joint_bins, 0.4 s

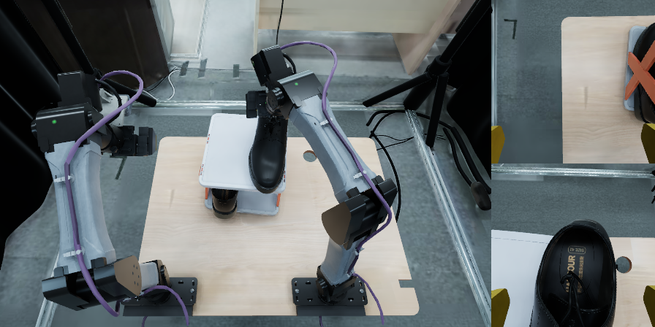R joints 26 105 116 -69 17 20, 415 -75 301, 60 -3 -80, 2 -100 5, 92. L joints 14 78 98 -83 7 12, 281 278 321, 48 0 -88, 0 -100 1, 93. Camera -110 5 892, 51 -1 -86, 0 -100 1

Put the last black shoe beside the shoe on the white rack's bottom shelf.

122 141 143 124 123 129 254 128 128 128 128 128 128 255
